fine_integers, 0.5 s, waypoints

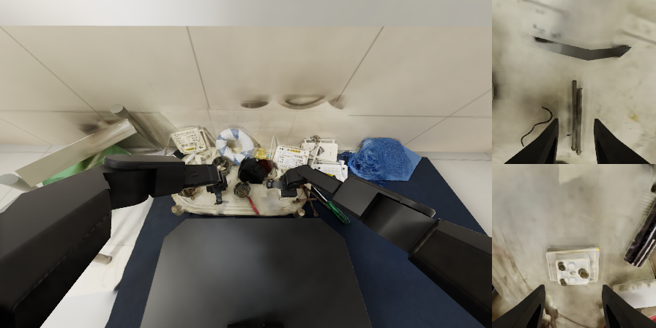R 461 -175 54, 0 -1 -100, 100 0 0, 49. L 479 171 34, 1 1 -100, -25 97 1, 31. Base. Camera 219 23 749, 51 1 -86, 0 -100 0
46100,-17458,5415,22179,22134,-141,4897,47930,17117,3392,-3985,31098,101,3146,0,0,0

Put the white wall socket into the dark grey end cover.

45443,-17486,2017,22147,22342,-71,5030,48218,17447,1216,-4010,31068,121,3226,-10,-4,3
